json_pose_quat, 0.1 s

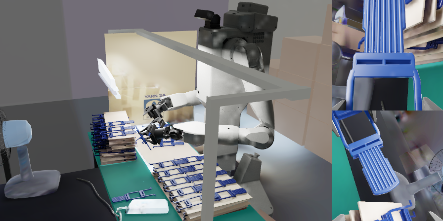R 451 -99 246, 73 67 -15, 47 -33 82, 61. L 520 56 210, 65 -69 -31, -52 -11 -85, 56. Camera 950 1645 960, -31 -89 -34, -94 33 0
{"right": {"position": [0.451, -0.099, 0.246], "rotation": [0.077, 0.496, 0.573, 0.648], "gripper": 0.061}, "left": {"position": [0.520, 0.056, 0.210], "rotation": [0.085, -0.465, 0.662, -0.582], "gripper": 0.056}}

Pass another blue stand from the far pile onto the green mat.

{"right": {"position": [0.450, -0.113, 0.243], "rotation": [0.068, 0.542, 0.525, 0.653], "gripper": 0.062}, "left": {"position": [0.539, 0.065, 0.192], "rotation": [0.075, -0.534, 0.609, -0.581], "gripper": 0.030}}
